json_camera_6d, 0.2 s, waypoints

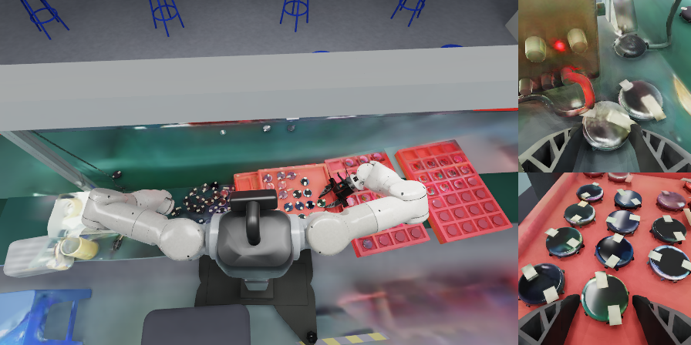R 306 140 1249, -66 55 51, -35 -83 43, 51. L -590 179 1306, -68 17 71, 26 -86 45, 39. Camera 1253, 0 -46 -89
{"right": {"position": [0.306, 0.140, 1.249], "rotation": [-0.661, -0.104, -0.743, -0.353, -0.831, 0.430], "gripper": 0.051}, "left": {"position": [-0.590, 0.179, 1.306], "rotation": [-0.685, -0.487, -0.542, 0.255, -0.857, 0.447], "gripper": 0.039}}

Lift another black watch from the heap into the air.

{"right": {"position": [0.306, 0.138, 1.245], "rotation": [-0.664, -0.107, -0.740, -0.353, -0.828, 0.436], "gripper": 0.052}, "left": {"position": [-0.578, 0.180, 1.300], "rotation": [-0.684, -0.488, -0.542, 0.256, -0.857, 0.448], "gripper": 0.000}}
